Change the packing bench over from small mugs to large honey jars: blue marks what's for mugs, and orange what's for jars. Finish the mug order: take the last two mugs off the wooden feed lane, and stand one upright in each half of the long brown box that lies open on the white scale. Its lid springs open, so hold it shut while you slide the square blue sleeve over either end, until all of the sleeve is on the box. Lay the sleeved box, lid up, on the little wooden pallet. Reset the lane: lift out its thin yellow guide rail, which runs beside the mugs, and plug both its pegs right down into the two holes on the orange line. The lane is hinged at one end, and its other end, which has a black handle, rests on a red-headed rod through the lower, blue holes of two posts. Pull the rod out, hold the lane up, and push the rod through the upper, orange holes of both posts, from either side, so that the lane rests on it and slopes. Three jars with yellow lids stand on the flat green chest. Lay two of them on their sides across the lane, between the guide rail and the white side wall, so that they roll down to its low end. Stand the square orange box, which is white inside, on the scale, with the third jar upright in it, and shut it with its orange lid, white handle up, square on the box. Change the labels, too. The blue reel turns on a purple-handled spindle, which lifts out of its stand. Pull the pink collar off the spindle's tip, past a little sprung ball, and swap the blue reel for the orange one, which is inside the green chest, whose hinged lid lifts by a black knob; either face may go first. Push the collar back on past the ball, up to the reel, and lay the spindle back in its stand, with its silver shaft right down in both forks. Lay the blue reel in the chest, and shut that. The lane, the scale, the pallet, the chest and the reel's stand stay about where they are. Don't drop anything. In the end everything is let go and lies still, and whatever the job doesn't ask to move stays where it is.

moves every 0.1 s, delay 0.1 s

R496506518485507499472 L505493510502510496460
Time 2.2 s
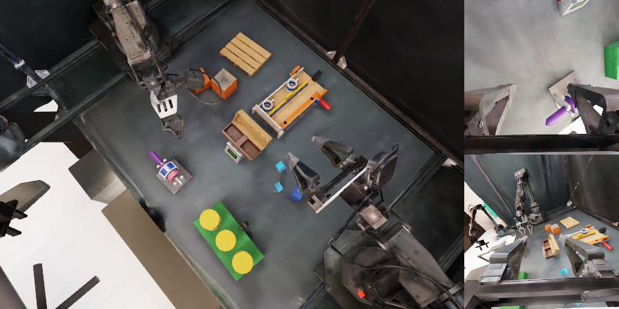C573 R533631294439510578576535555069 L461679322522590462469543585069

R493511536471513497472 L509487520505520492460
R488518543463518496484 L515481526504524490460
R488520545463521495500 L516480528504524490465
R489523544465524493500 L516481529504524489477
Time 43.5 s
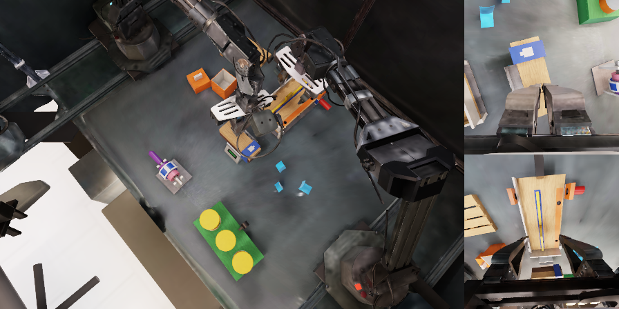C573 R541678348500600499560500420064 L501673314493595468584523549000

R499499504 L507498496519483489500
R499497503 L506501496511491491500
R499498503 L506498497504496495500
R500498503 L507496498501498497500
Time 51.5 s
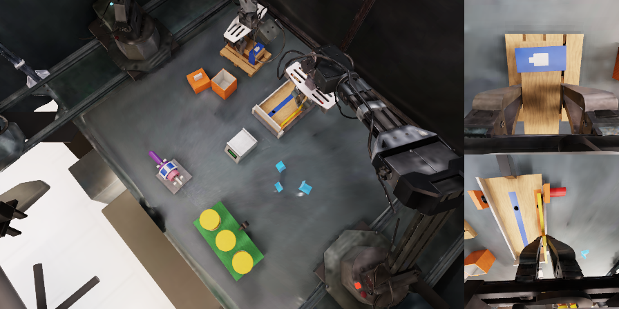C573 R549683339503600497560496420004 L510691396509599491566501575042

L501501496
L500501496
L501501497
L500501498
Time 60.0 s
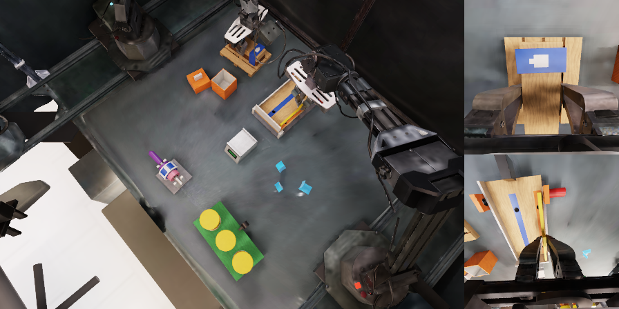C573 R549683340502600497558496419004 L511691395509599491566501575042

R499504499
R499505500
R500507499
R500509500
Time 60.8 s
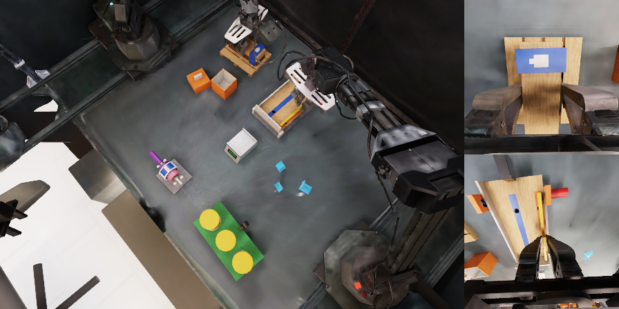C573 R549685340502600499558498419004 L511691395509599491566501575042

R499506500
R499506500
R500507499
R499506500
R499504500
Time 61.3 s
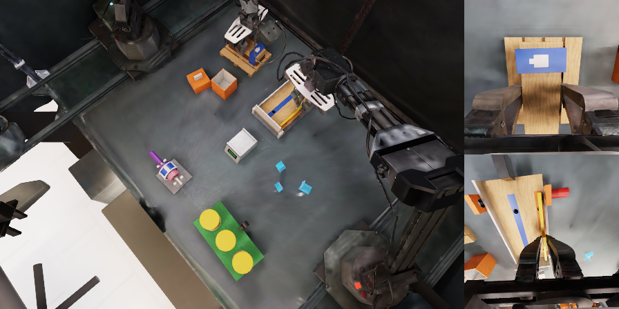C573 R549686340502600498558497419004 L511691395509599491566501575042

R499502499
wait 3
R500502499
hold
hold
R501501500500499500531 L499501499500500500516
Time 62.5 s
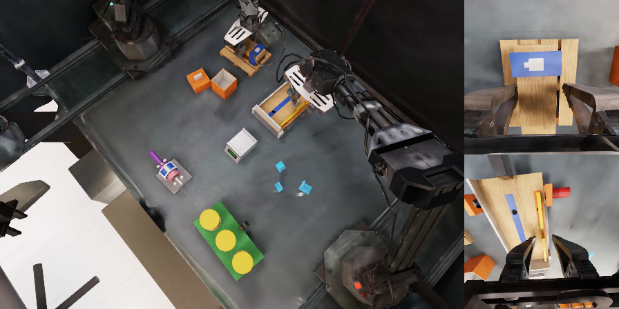C573 R549687340502600497558496419033 L511691394508599491567501574056

R500498501 L501498504
L500499503
R500480501 L500484503
R500461501501499501500 L500469503
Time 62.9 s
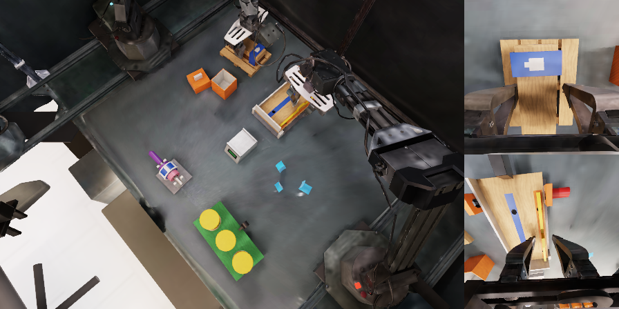C573 R549687340503600496559496419034 L510691394508599491567501574056

R505457503503486513500 L503457502500501499500
R510462504505473524500 L506453501
R518476504508469530500 L515457495503512499500
R521486502510470532500 L526459490504523499500
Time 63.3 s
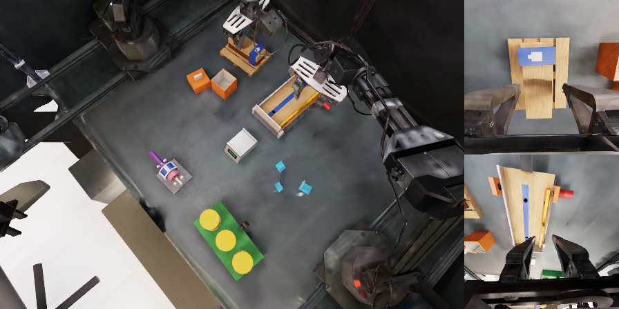C573 R550676340486599497577509437034 L511679394507599491569502573056

R517492501515473530500 L535474483506534500500
R513493501519476529500 L541487478507538501500
R512493502524480525500 L543496476508540501500
R513494502527483523500 L545496475507540500500
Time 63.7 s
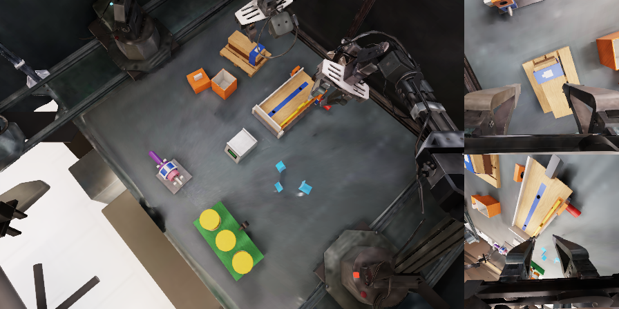C573 R557674340452588503585547476034 L522671389503600496592498540056

R514494503531486519500 L546497475507540500500
R515493503534489517500 L547496475507540500500
R516495503537492509500 L548496475507540499500
R519495503540495503500 L548496474507540498500
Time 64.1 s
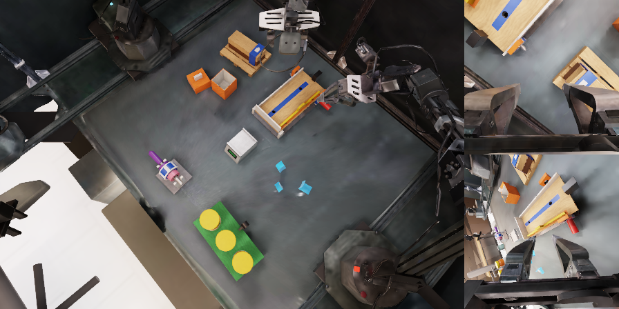C573 R562674341432570522573565519034 L538671382502600503599498489056

R520498503544497497500 L549496473508540498500
R522502502546499494500 L550496472508540498500
R522510502543501490500 L545502474507535497500
R521516501540503488500 L540509477506530496500
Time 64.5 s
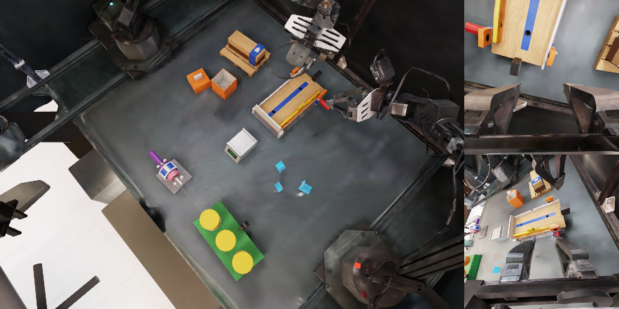C573 R568674342432553551573536559034 L555672373506599509582500443056

R515526500527504491500 L526517484504520496500
R511536499514505496500 L515522489502511497500
R506532498504504500500 L507516492501505498500
R503526497500504502500 L503510495
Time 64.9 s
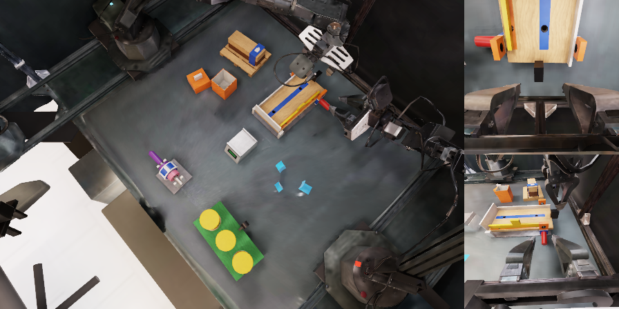C573 R573682343439541568575504566034 L563680369512599511568501426056

R502515496498503502500 L499504496
R501509496498502502500 L499500495
R500505497499502502500 L498499495
R500505496 L498498496
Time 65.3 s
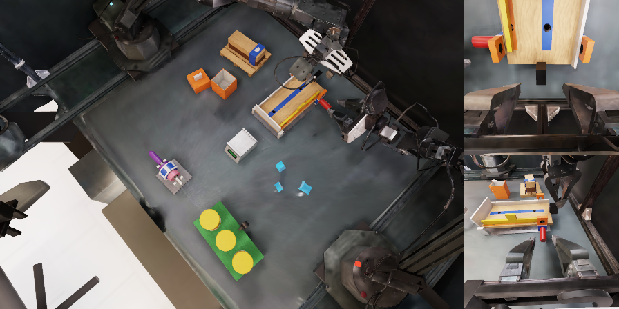C573 R573686344440541569577503564034 L564682369512599512567501426056

R500504496498501502500 L498498495
R499504496498501502500 L498497495
R500503497 L499496497
R500502498 L499497498
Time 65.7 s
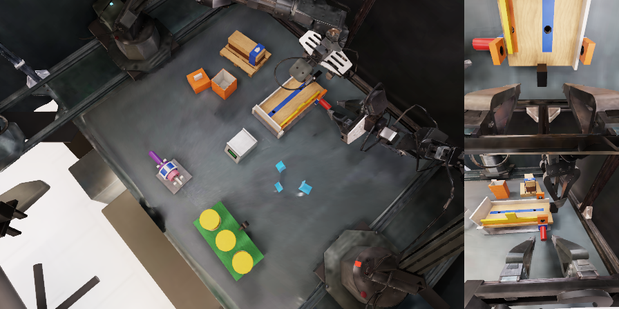C573 R573687343440541569577504564034 L564682368512599512567501425056

L500497500
L500497500
L499497500
L500498500
L501497500
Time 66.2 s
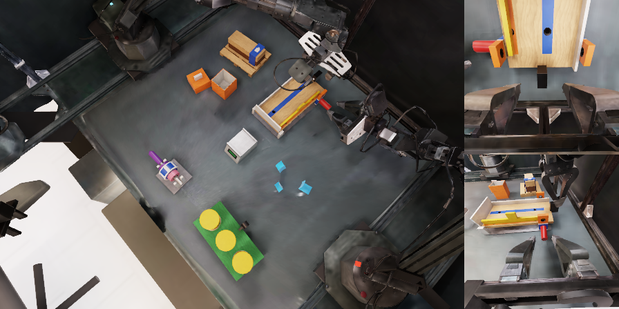C573 R573687343440541569577505563034 L564682368512599512566501425056

L501497500
L500497500
L501497499
L501498499
L500498500
L501498500
hold
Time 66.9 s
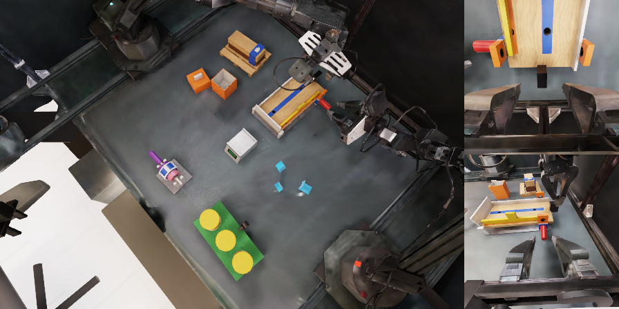C573 R573687343441541569577505563034 L564682368512599512566501425056

hold
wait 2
R496506506 L501507500500500499475
R492512510 L501516501500499500475
R489515515 L499521500500499500486
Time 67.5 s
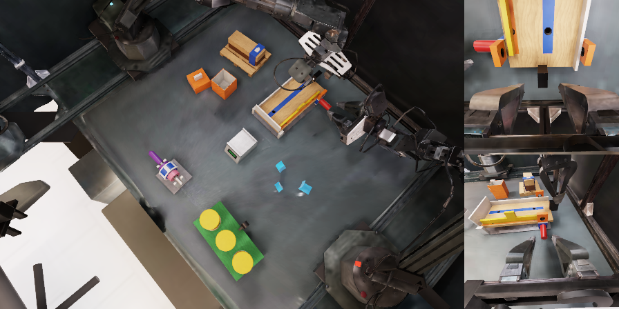C573 R574689343441541570578507562034 L564683368513599512566500425039

R483514517 L499524501
R488508513 L498521501
R493503508 L498516501
R497498506 L497514501
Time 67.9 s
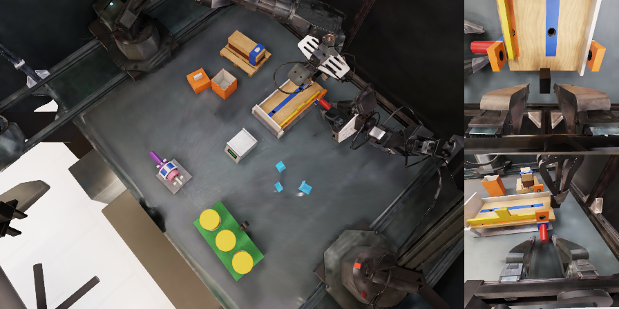C573 R570694347441541569578508562034 L565686368515598511566498425032

R497498505 L497513502
R497497504 L497513501
R496498502 L497512501
R497498502 L497510502
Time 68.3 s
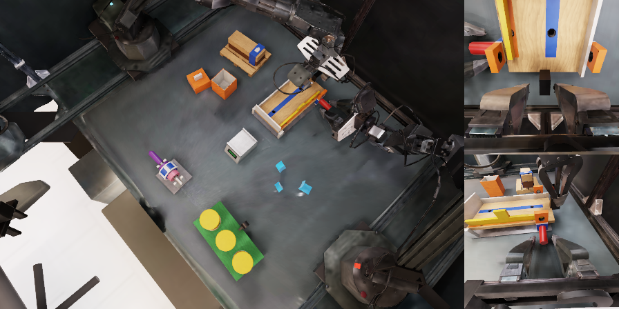C573 R570694348441541570578506562034 L564687368514598511566499425032

R499498502 L498506501
L499503500
L500503501
hold
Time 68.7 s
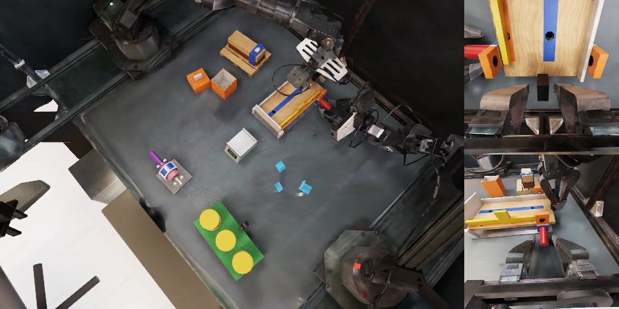C573 R570694348441541569578506563034 L564689368513599512567500425032

hold
hold
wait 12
R500500500500500501466 L500499500500500500469
R500500500500500501466 L500499500500500500469
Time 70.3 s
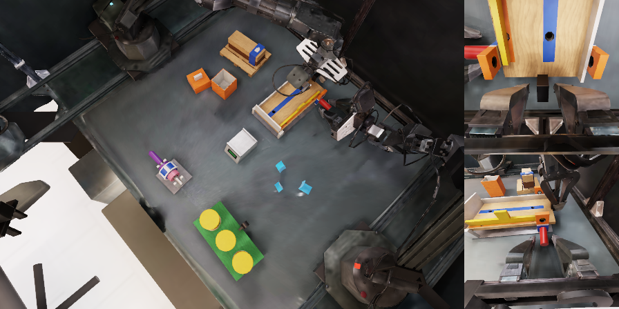C573 R569694348441541569578506563027 L564689368512599512567500425025

R500500500500500500481 L500499500500500500483
R500501500500500500487 L501499500500500500487
R500500500500500500487 L500499499500501500487
R500500500500500500487 L501500500500500500487
L500494499502500498490
L500488499504500495490
L499483498505500493490
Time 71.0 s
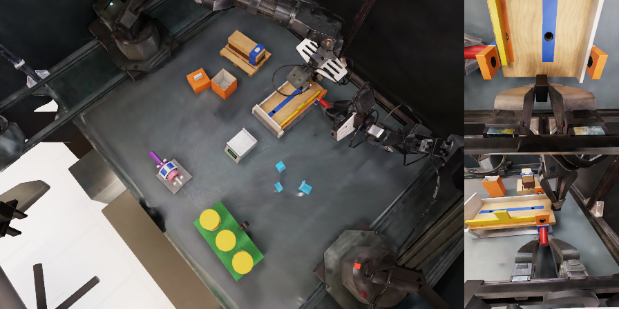C573 R569694348441541569577506563014 L564689368513598513567501426014

L498479499506501493490
R508500492 L498475498506501492490
R516501482 L497475498506501492490
R522500476 L496476497507501492490
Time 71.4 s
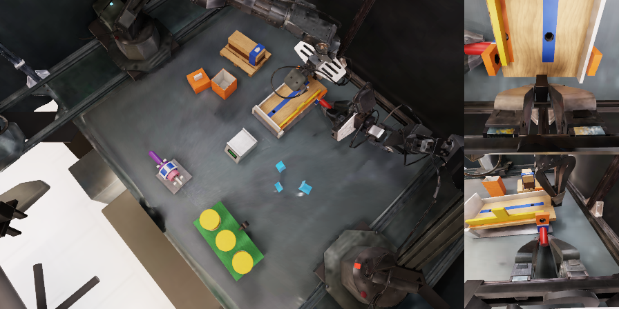C573 R570694347440540569577506563014 L563685368520596519567501426014

R523500474 L496475497507501492490
R524500473 L497482498504501495490
R523501472 L498487498502501497490
R524500472 L498490497
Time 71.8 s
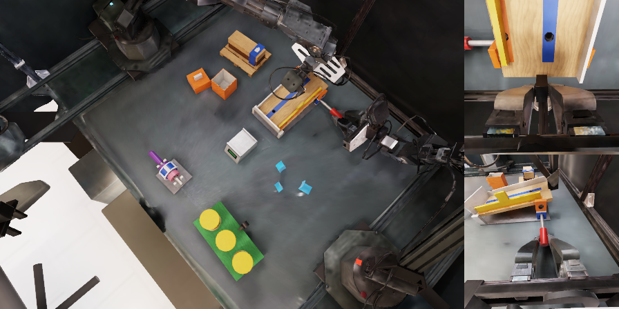C573 R578694339440540569577505564014 L563681368526593525567501426014

R524499473 L498491498
R523500473 L498491498
R523500474 L498492499
R520500476 L499493499
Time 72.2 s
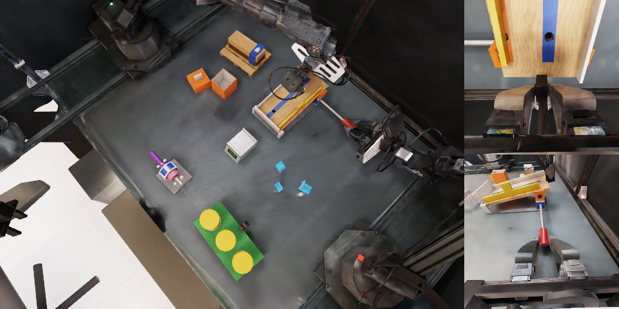C573 R586694330440541569577505564014 L563680368527593525567501426014

R517500478 L499494499
R517500479 L500496498
R517500480 L500497499
R515493480
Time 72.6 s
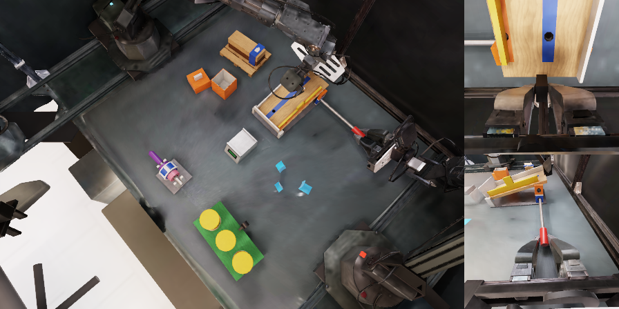C573 R592693324440541569577505563014 L563679367528593525567501425014

R513487480
R509482484
R506482488
R498489495
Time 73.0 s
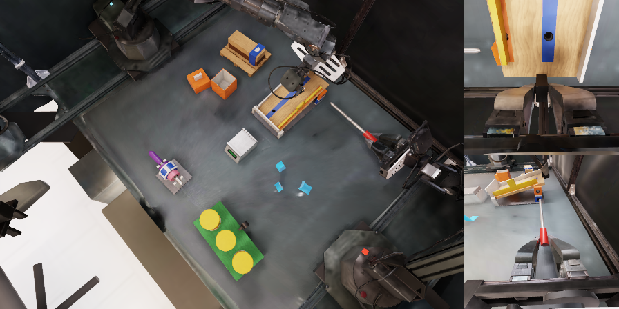C573 R597688319441541570577504563014 L563678367528593525567500425014

R492497502
R488502506
R485502508
R489502504
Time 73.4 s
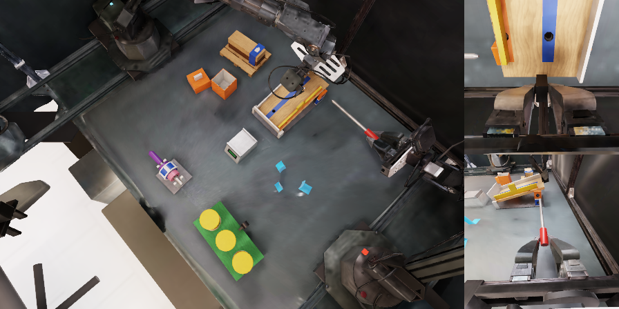C573 R596686320441541570577504563014 L563678367528593525567500425014

R494502501
R498502499
R497503498
R497502498
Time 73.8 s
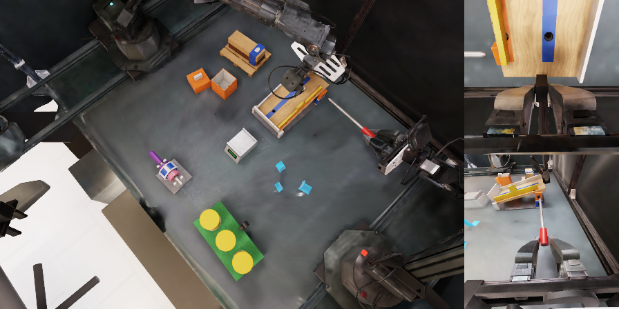C573 R595686321441541570577504563014 L563678367528593525567500425014

R497502498
R497502498
R497501499
hold
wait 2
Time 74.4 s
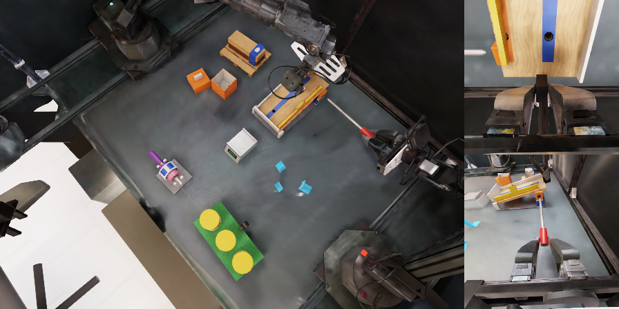C573 R594687321441541569577505563014 L563678367528593525567500425014

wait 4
R498500501
R496501503
R495500504
R495501504
R496501505
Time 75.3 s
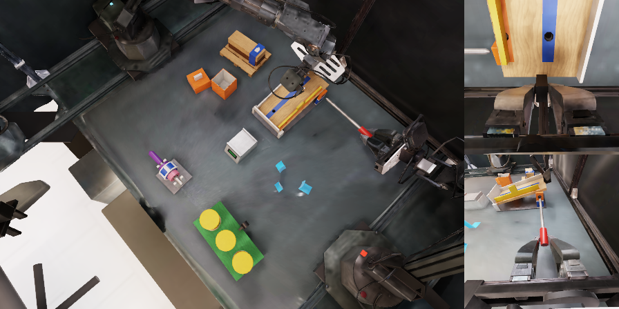C573 R593687322441541569577506563014 L563678367528593525567500425014

R495501505
R494501505
R495501506
R495501507
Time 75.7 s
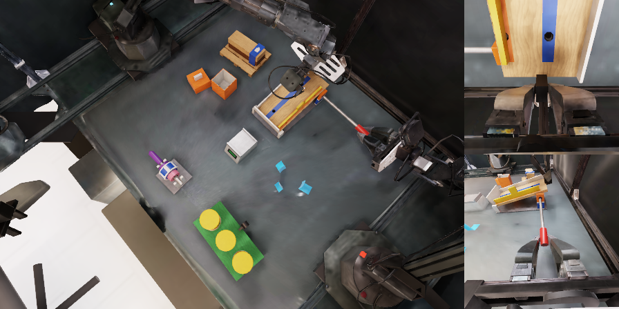C573 R591687323441541569577506563014 L563678367528593525567500425014

R496500508
R496501508
R494501508
R494501508
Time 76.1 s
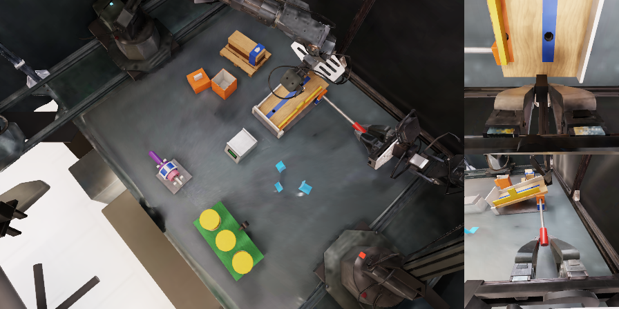C573 R589687325441541570578506562014 L563678367528593525567500425014

R494501508
R495501509
R494501509
R494501509
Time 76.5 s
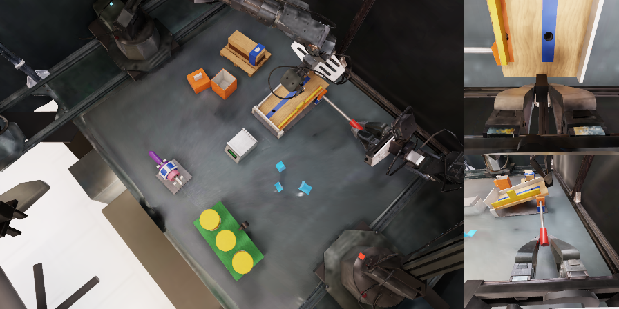C573 R587687327441541570578506562014 L562678367528593525567500425014

R494501509
R494501509
R494502508
R494501509
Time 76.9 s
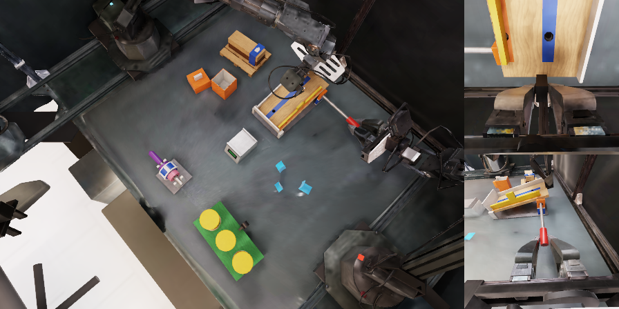C573 R585687330441541570578506562014 L562678367528593525567500425014

R495501509
R495501507
R496501507
R496501508
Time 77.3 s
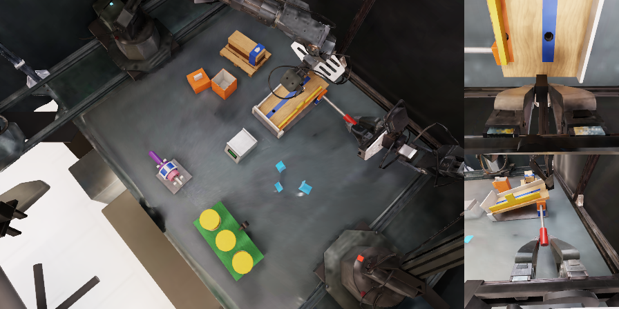C573 R583687331441541570578506562014 L562678367528593525567500425014

R494501510
R494501510
R494501510
R494501509500499499490
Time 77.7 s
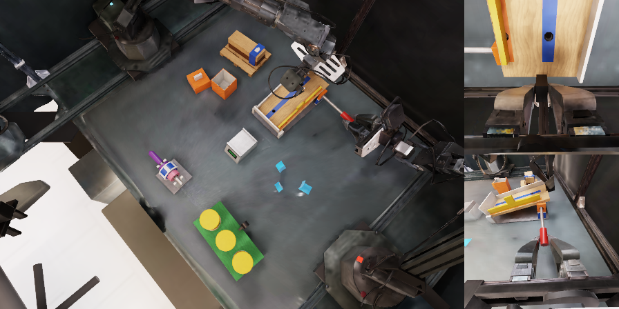C573 R581687334441541570578506562014 L562678367528593525567500425014

R494501509
R495501509
R494502509
R495501507
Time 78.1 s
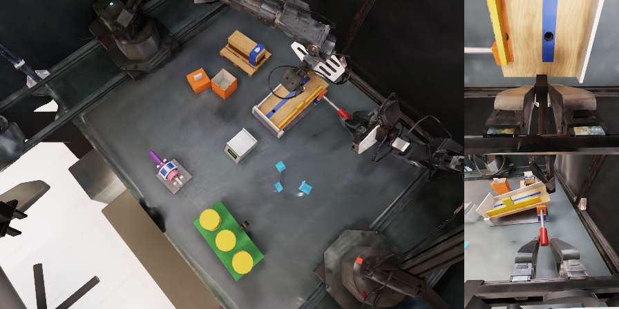C573 R579687336441541569578506563014 L562678367528593525567500425014

R495501507
R495502508
R494502509
R493502509
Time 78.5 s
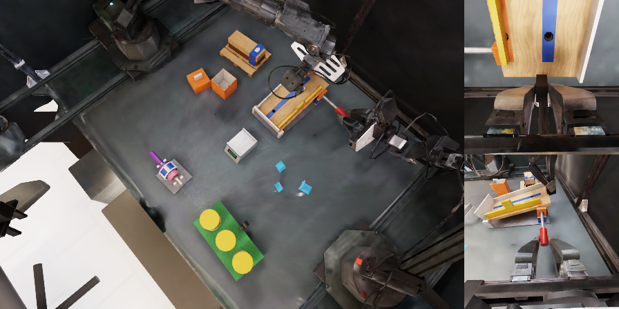C573 R578687338441541569578506563014 L562678367528593525567500425014

R493501509
R493502509
R493501509
R493501509
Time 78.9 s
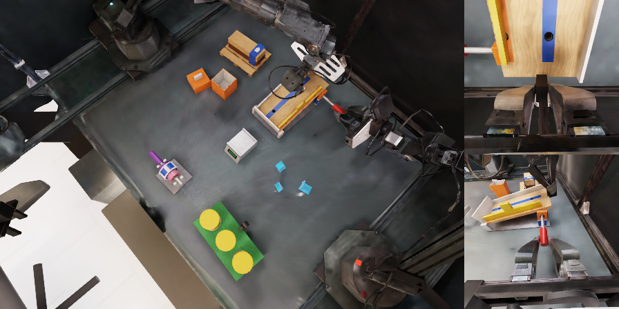C573 R576687340441541569578506563014 L562678367528593525567500425014

R494501509
R494501507
R497501506
R499501504
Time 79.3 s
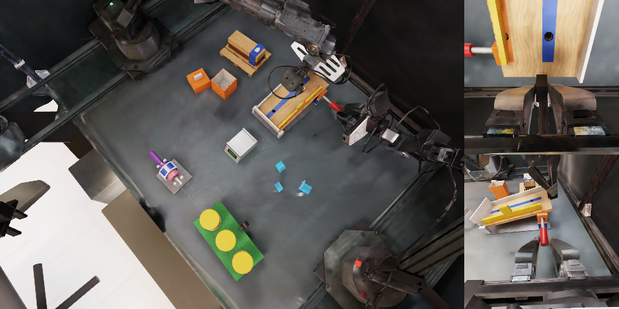C573 R574687342441541569578506563014 L562678367528593525567500425014

R499501503
R499502503
R499501503
R499501502
